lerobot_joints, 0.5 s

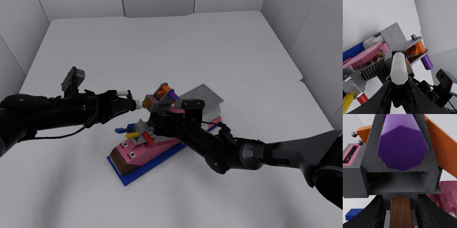R joints 35 116 -60 0 -39 27, 425 36 178, 75 62 -22, 47 -74 -48, 30. L joints -7 88 -63 -73 46 36, 389 115 264, 47 -74 -48, -19 -62 76, 15. Camera 7 37 688, 63 -5 -77, -8 -100 0
{"right_j1.pos": 35.4, "right_j2.pos": 115.6, "right_j3.pos": -59.8, "right_j4.pos": 0.4, "right_j5.pos": -38.6, "right_j6.pos": 27.1, "right_grip.pos": 30, "left_j1.pos": -7.2, "left_j2.pos": 88.3, "left_j3.pos": -62.6, "left_j4.pos": -72.7, "left_j5.pos": 45.7, "left_j6.pos": 36.1, "left_grip.pos": 15}

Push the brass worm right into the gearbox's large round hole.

{"right_j1.pos": 35.4, "right_j2.pos": 115.6, "right_j3.pos": -59.8, "right_j4.pos": 0.4, "right_j5.pos": -38.6, "right_j6.pos": 27.1, "right_grip.pos": 0, "left_j1.pos": -7.7, "left_j2.pos": 88.6, "left_j3.pos": -63.3, "left_j4.pos": -72.3, "left_j5.pos": 45.2, "left_j6.pos": 36.0, "left_grip.pos": 0}
